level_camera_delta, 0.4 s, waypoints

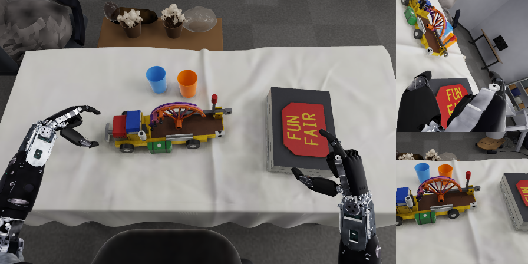R 256 571 213, -60 22 77, 38 -77 52, 99, tips 30 -24 143, 19 97 139, 2 26 75, -14 30 76, -32 34 79. L -304 715 341, 69 72 10, -9 -5 99, 88, tips -17 -8 141, -7 101 136, 6 33 70, 22 35 69, 39 39 69. Camera 772, 0 91 42, 100 0 0

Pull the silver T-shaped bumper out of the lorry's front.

R500499500 L518532502492501508497t500500500
